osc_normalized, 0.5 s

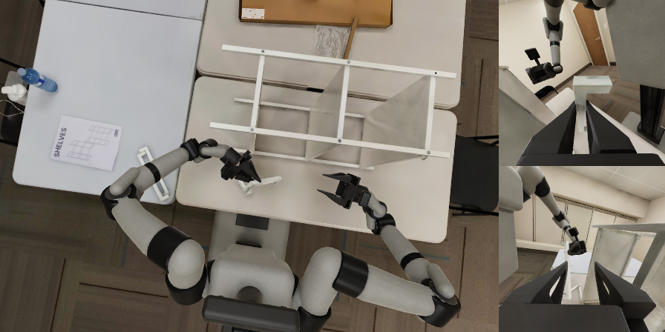R 284 -179 419, 12 97 19, 97 -16 19, 46. L 261 24 364, -55 -83 -8, -74 53 -42, 14. Camera 227 38 1309, 8 2 -100, 15 -99 0

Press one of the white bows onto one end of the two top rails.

[-0.002, 0.002, -0.001, 0.000, 0.000, 0.000, -0.03, 0.067, -0.239, 0.277, -0.147, 0.261, 0.213, 1.00]
